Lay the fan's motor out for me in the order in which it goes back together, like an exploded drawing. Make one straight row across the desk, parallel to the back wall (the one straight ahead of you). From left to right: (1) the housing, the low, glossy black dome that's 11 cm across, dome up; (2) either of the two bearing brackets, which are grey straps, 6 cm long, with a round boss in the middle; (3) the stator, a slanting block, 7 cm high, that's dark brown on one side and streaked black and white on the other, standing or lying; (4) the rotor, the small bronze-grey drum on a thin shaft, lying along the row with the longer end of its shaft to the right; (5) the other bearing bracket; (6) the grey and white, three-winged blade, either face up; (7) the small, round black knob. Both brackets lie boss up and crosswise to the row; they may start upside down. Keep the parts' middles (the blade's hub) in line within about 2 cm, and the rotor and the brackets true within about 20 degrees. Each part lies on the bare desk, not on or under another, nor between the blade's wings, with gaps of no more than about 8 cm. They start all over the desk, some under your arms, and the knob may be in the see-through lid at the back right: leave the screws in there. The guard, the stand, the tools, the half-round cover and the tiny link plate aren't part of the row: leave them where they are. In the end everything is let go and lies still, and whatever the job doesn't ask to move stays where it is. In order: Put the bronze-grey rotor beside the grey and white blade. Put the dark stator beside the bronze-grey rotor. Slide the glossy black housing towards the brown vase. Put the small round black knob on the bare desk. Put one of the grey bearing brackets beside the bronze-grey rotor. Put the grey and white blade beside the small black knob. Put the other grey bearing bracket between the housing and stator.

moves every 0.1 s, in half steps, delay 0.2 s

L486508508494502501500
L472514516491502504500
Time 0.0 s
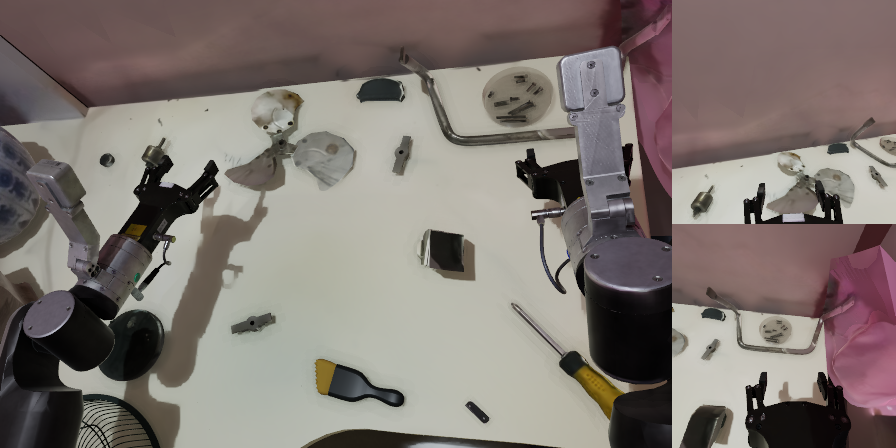C561 R524638328504558581600496498070e528630202 L408638344528528592596499471069e371628208

L441524532483504508500
L426534541477506511500
L404536554474506515493
L399540558471508513493
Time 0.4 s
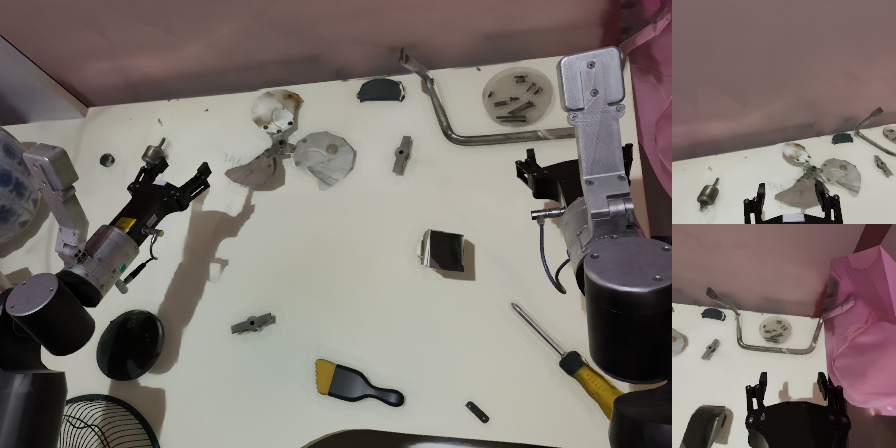C561 R524638328504558581600496498070e528630202 L396645350530543585594499467068e363626218

L391540560470506514492
L391538560469506516500
L401534554473506514495
L408532551476506513500
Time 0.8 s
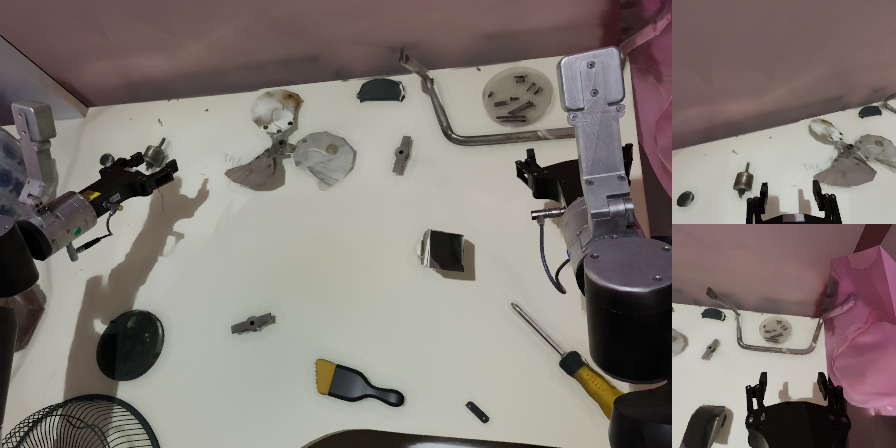C561 R524638328504558581600496498070e528630202 L379654359530562572592499462061e352621233

L430526537480504509500
L447514529486502508500
L474506515492502505500
L490500505
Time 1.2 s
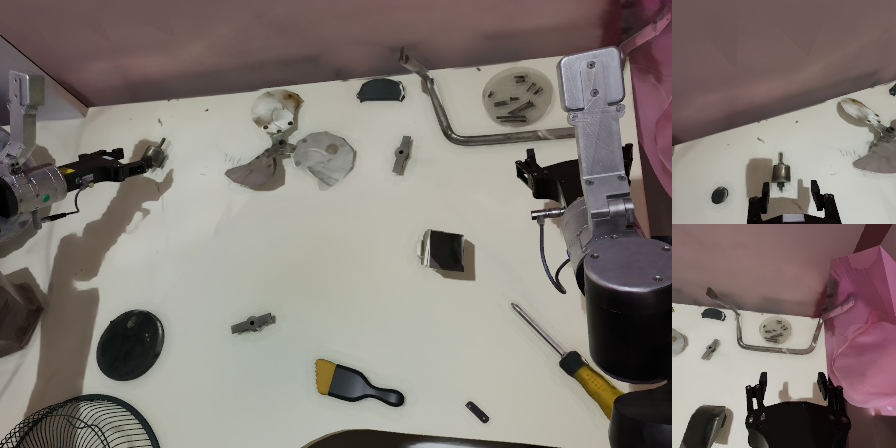C561 R524638328504558581600496498070e528630202 L365660367528574561591499459058e345613247

L498500499
L498502499
hold
L502516508
L506532518
L514548527
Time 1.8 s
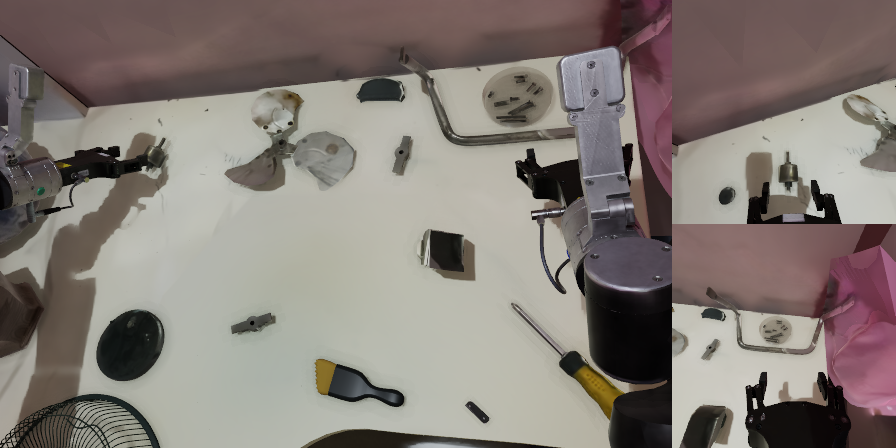C561 R524638328504558581600496498070e528630202 L363660368527575561591501458058e345612251

L515556533
L515544526
L512530519
L505514510501500498460
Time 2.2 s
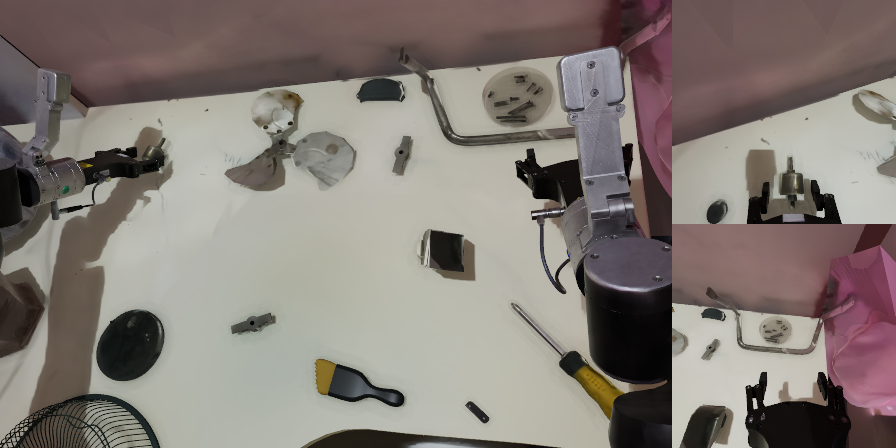C561 R524638328504558581600496498070e528630202 L366671374528575561591500458058e349613255

L502506504501500498460
L502500501500500500460
L502500501500498500467
L502500501500498500466
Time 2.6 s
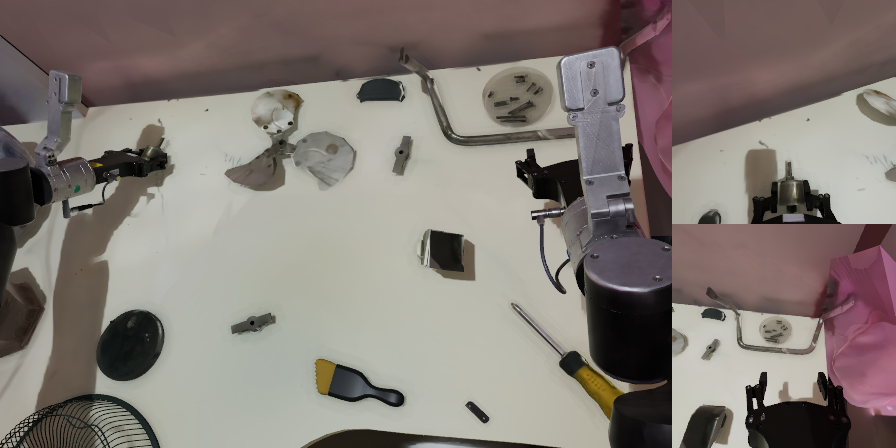C561 R524638328504558581600496498070e528630202 L366672375528574561591500458035e350613257

L503500499500500500466
L501486498
L500470496
L497458498
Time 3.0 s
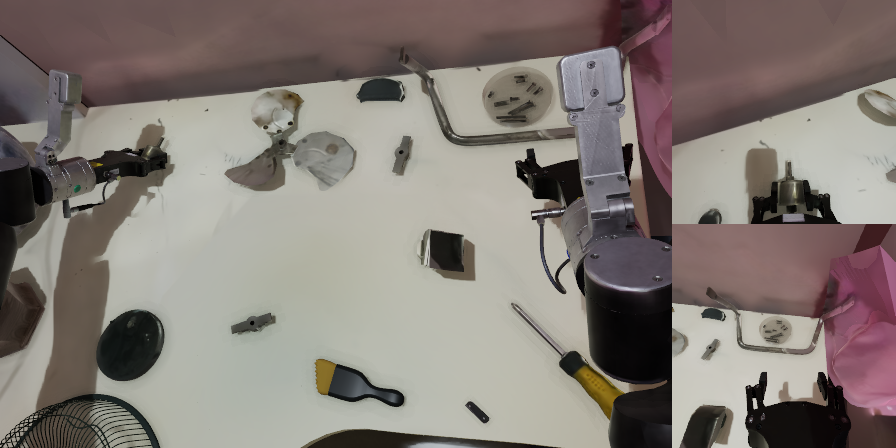C561 R524638328504558581600496498070e528630202 L367672374528575560591500459035e350613257

L496456500
L497472501
L498486503
L499494502
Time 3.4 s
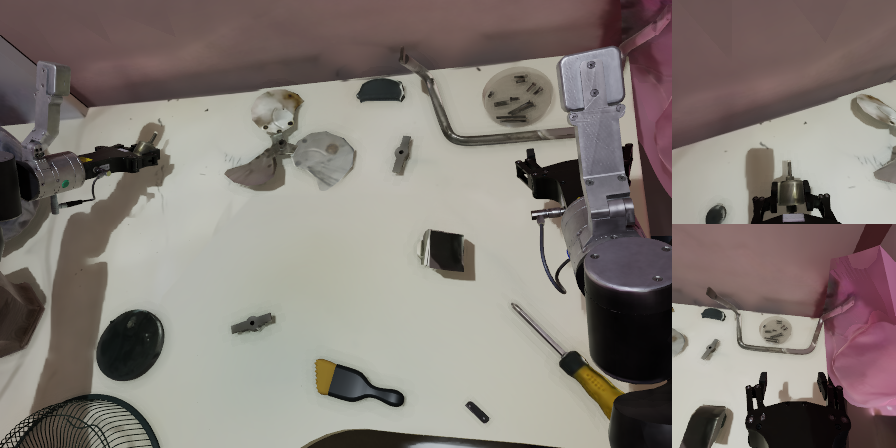C561 R524638328504558581600496498070e528630202 L366665374527575561591500458035e348613256

L499494502
L499494502
L498494503
L496496502
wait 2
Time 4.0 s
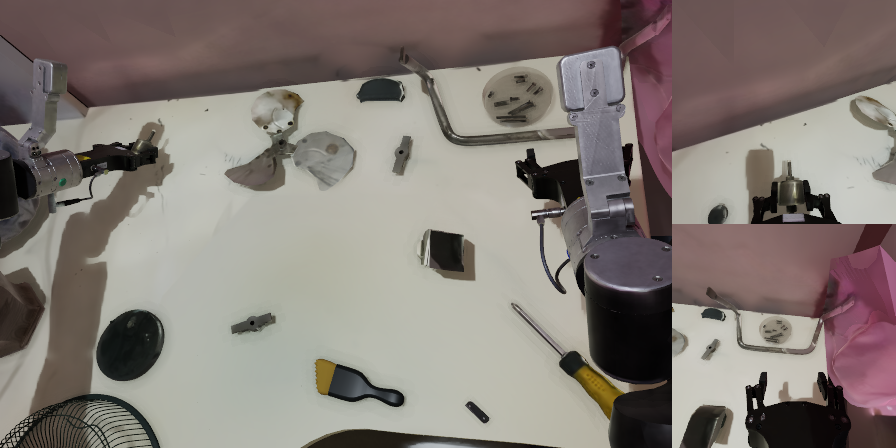C561 R524638328504558581600496498070e528630202 L366665374527575561591500458035e348612255

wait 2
L510484492500504500490
L519468481500510500490
L548476452500538500490
L572492429500562500490
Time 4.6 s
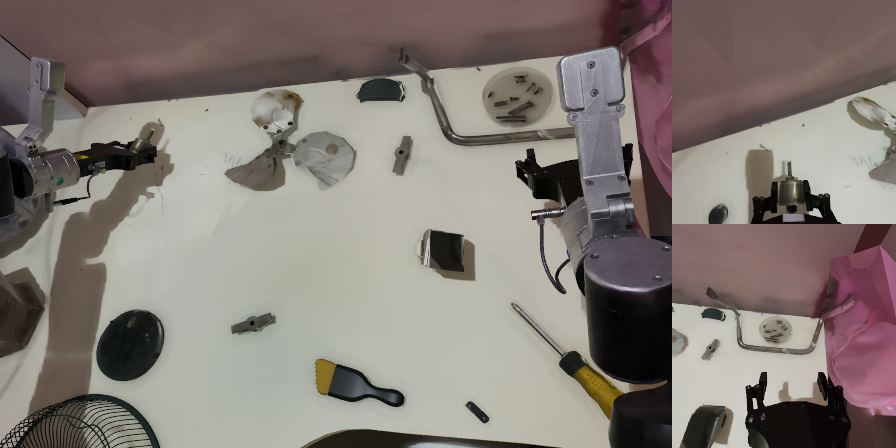C561 R524638328504558581600496498070e528630202 L370661371533574559587500451035e345610254

L579506413499574502490
L581506409500578504490
L580506411500578504490
L584504413501578503490
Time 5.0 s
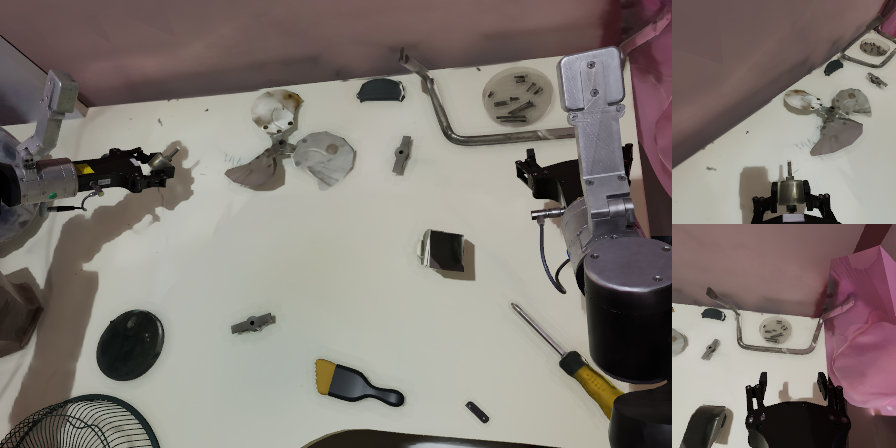C561 R524638328504558581600496498070e528630202 L385660355556574537556500417035e340605254

L583510415500576500490
L584512416500576500490
L563536443500554500490e519490542
L539556470500530500490e517490534
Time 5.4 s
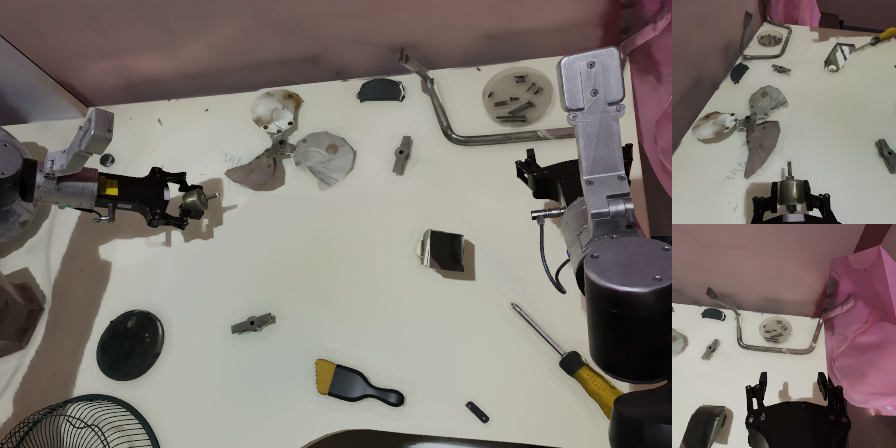C561 R524638328504558581600496498070e528630202 L402662336567574501501500400035e341602259

L510556487498512503490
L507542497
L504522500500498500516
L503510499500498500516e495492504
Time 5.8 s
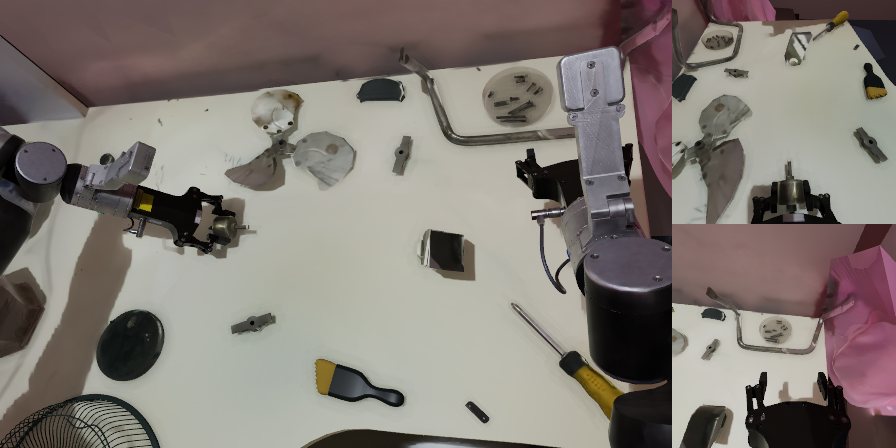C561 R524638328504558581600496498070e528630202 L407671333566574492488500401035e344602264

L501502498500500500514e495490504
L497504498
L499504497
L499504497
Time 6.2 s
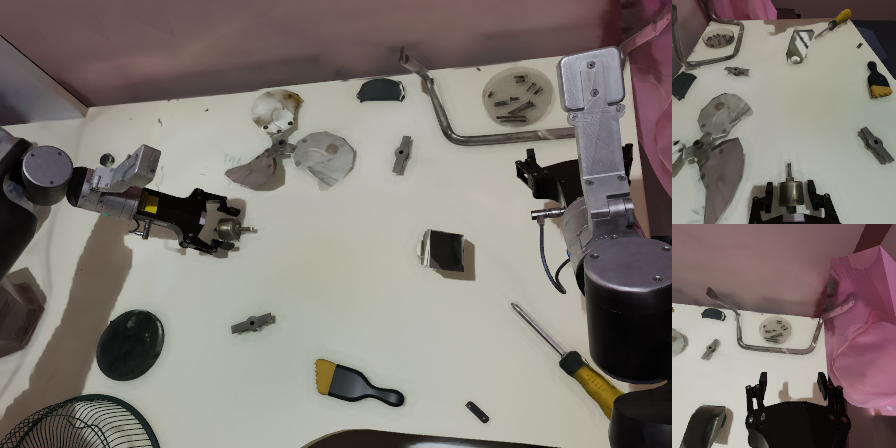C561 R524638328504558581600496498070e528630202 L408672333567574493488501401049e344601265

hold
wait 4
L493482500
L486464501
L500434500497500501500
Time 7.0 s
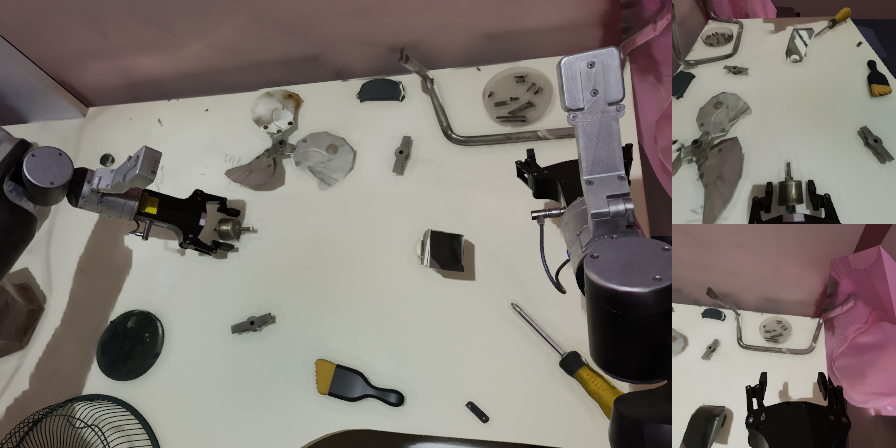C561 R524638328504558581600496498070e528630202 L407671332566574492488500401049e343600265

L520414498493502503500e478454517
L572434490489506503506e504466535
L604468484485506505506
L634482472482508503507
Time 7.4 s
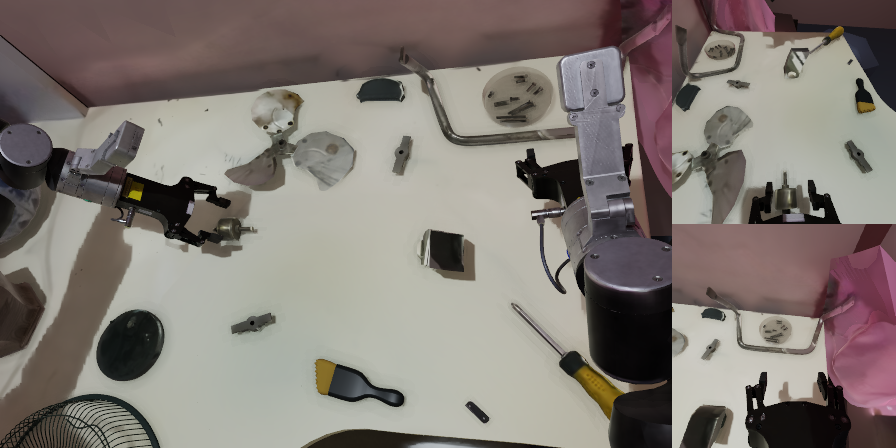C561 R524638328504558581600496498070e528630202 L412658332565575488488494401051e343597268

L636484473483508504500
L635484475485508502506e571494560
L634484477483508501505e577486561
L627488480482506506507
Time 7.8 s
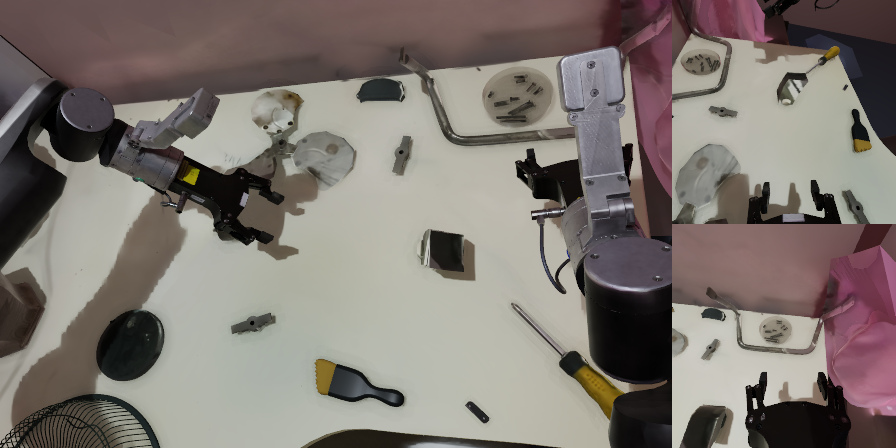C561 R524638328504558581600496498070e528630202 L442655325562574473484478404060e357597279

L634486477482506506500
L628486475483508504506
L619486479485506502500e604476540
L587490485489504503500e577470531
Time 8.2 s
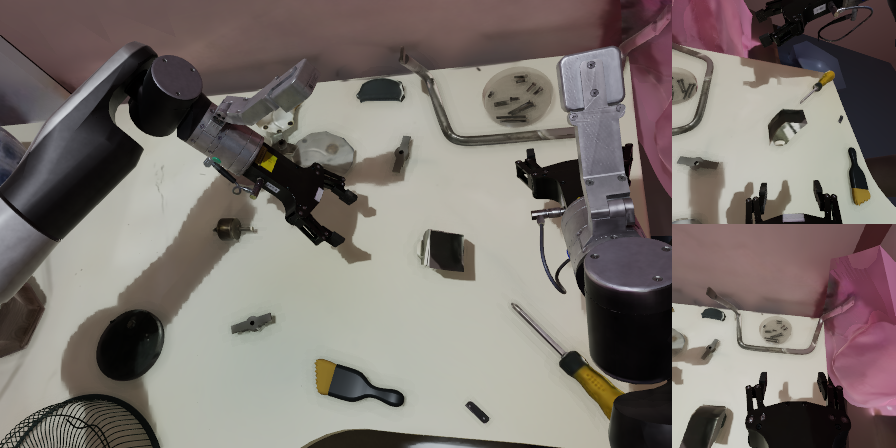C561 R524638328504558581600496498070e528630202 L465653321558572463481467407066e372595288

L558494493495504504500
L529496499
L510498499
hold
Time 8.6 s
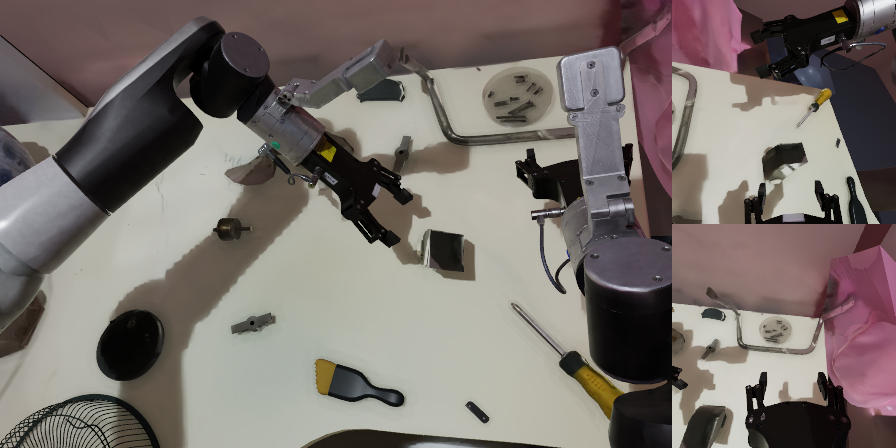C561 R524638328504558581600496498070e528630202 L478652318556571457479462410068e385592292

hold
hold
R492498505500496500500e507498504
R471494517502488501500e525492517
R441492532502476501500e548482536
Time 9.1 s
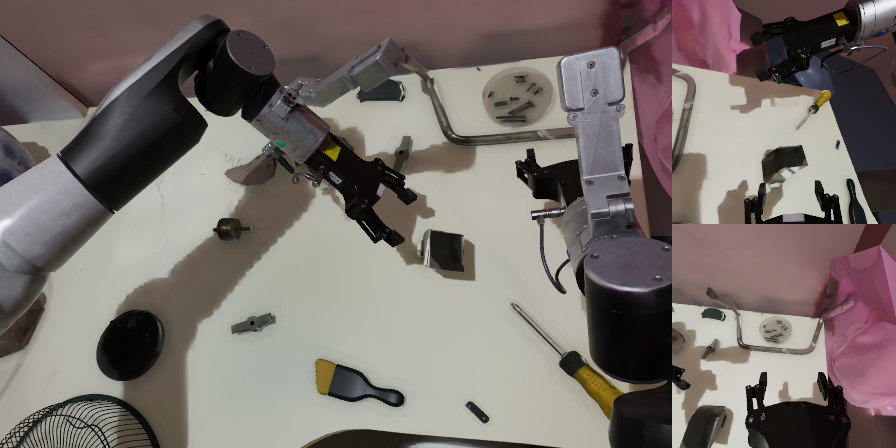C561 R523638328503558581600496499070e531629203 L478652319556571457480461410068e386592292

R428492538498468499500e570470554
R430498534495464497500e585454564
R450508528490466494500e595436567
R478522517484470492500e597418564
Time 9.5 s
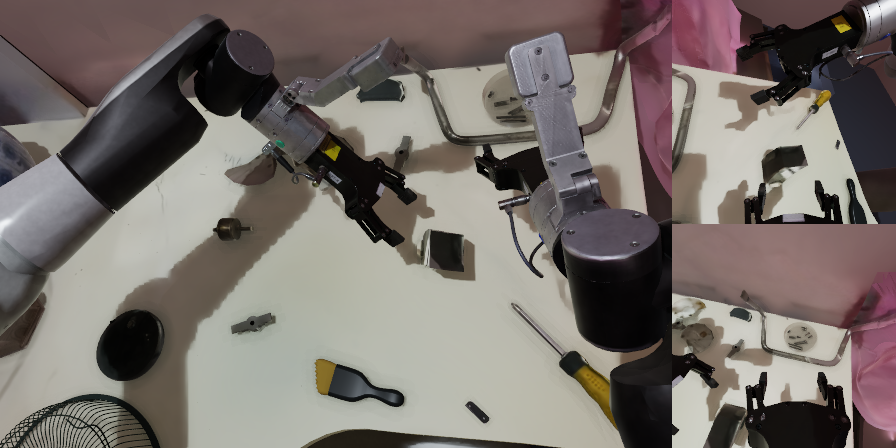C561 R507638335482560578597499524070e544621212 L478652319556571457480461410068e386592292

R520526510481480489500e596404554
R563530501477492488500e588392540
R601528496477502488500e577388524
R630518495478512489500e563392508
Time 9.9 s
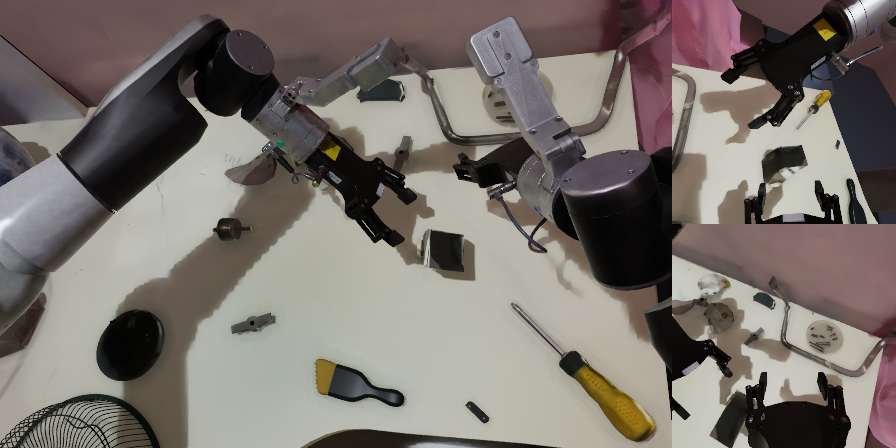C561 R510645335475572564593500536070e561603220 L478652319556571457480461410068e386592292

R637506490482518491500e548402494
R628496489487522494500e536418487
R605492489490520496500e523438486
R568494492495512497500e513462489
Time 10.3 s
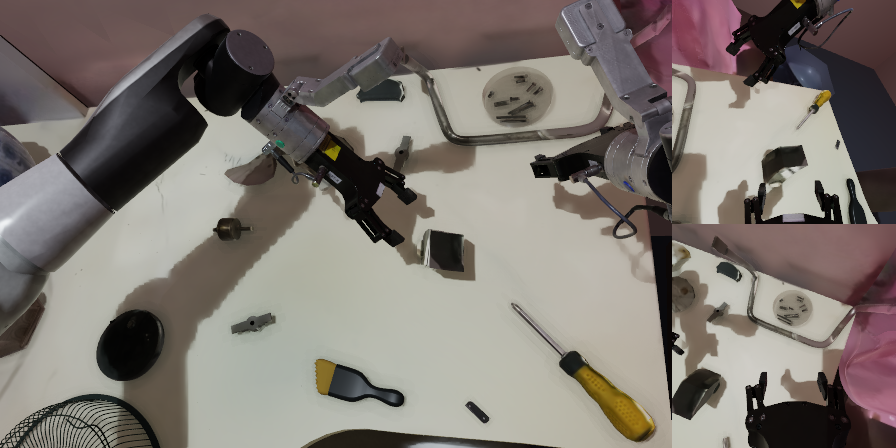C561 R532647333484580557597501526070e570588221 L478652319556571457480461410068e386592292

R530496497e505484496
R507498500
hold
hold
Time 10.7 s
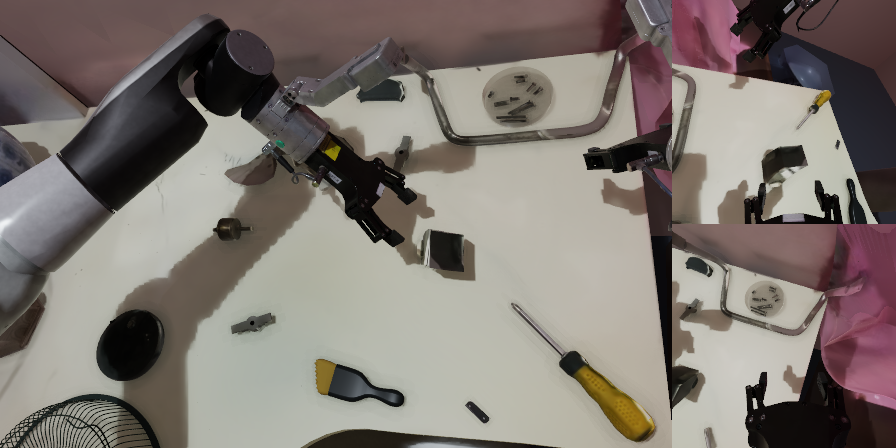C561 R541646332488582556598500521070e572582220 L478652319556571457480461410068e385592292

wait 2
L500500496509498501500
L502498489520498503500
L499498478537496501500
L500498474550494503500
L497496463557494502500e426518471
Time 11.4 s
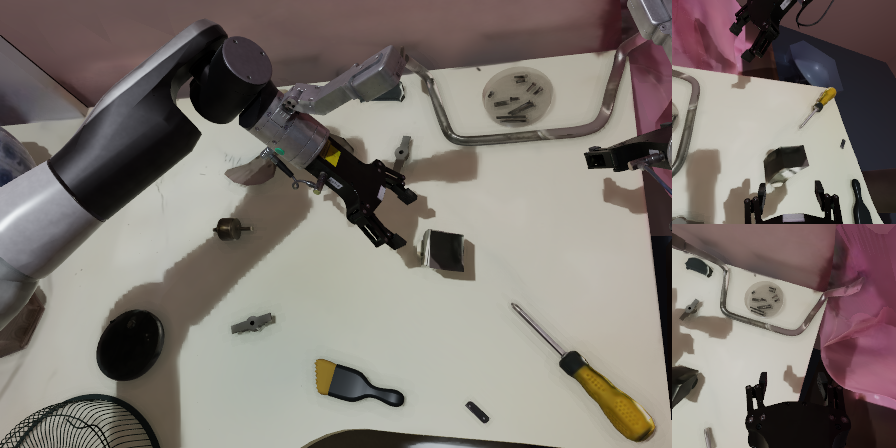C561 R541646332488582556598500521070e572582220 L478652317556579474484480403068e377594290

L502494459563496501500e442522469
L498496457559496503500
L500498458555496503500
L500498465538498502500
